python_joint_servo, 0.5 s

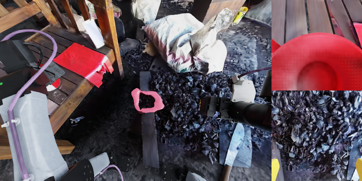R joints -13 76 97 -83 -6 -11, 269 -234 319, 47 -1 -88, -2 -100 0, 93. L joints 36 85 100 -54 -22 -16, 284 465 373, 36 72 -59, 89 -46 -1, 91. Camera 102 21 700, 45 14 -88, 16 -98 -7
right.servo_j([-0.234, 1.327, 1.685, -1.453, -0.097, -0.191])
right.gripper.move(0.093)
left.servo_j([0.623, 1.486, 1.745, -0.947, -0.388, -0.286])
left.gripper.move(0.091)

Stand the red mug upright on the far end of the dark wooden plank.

left.servo_j([0.625, 1.485, 1.742, -0.946, -0.389, -0.291])
left.gripper.move(0.063)
